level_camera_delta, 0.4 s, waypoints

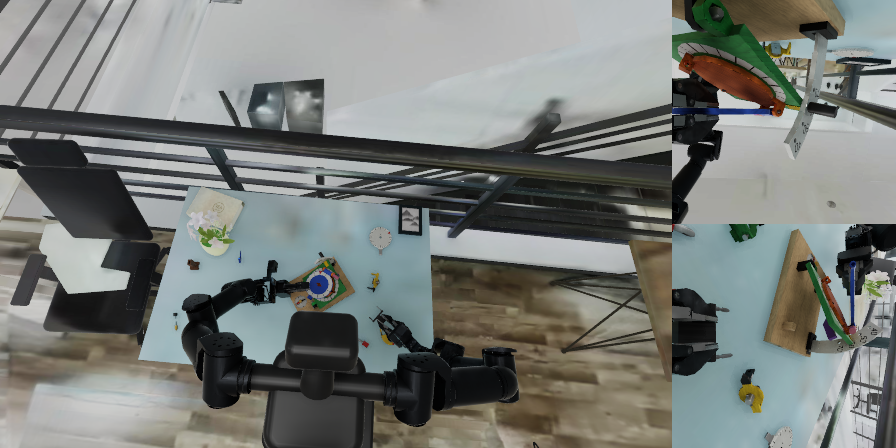R 215 1354 116, -60 50 63, 68 -8 73, 20. L -98 1299 243, 98 -19 8, -20 -98 7, 6. Camera 1427, 2 93 37, 100 -2 0

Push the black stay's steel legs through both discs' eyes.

R452458485520438463480 L501500499500500500494
